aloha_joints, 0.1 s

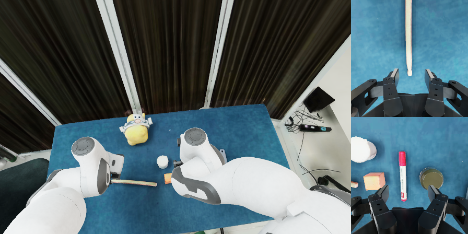R joints 49 -6 -24 -156 -2 151 -21, 359 -75 115, -1 2 -100, 5 -100 -2, 68. L joints 9 -16 -8 -165 -4 148 60, 346 262 130, -1 -1 -100, -99 17 1, 44. Camera 66 -2 1110, 49 -3 -87, -7 -100 -1
[0.152, -0.288, -0.133, -2.878, -0.077, 2.582, 1.048, 0.52, 0.854, -0.101, -0.420, -2.725, -0.041, 2.632, -0.363, 0.80]

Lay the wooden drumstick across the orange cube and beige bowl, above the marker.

[0.142, -0.267, -0.165, -2.893, -0.081, 2.626, 0.986, 0.53, 0.783, -0.166, -0.460, -2.770, -0.143, 2.618, -0.397, 0.79]
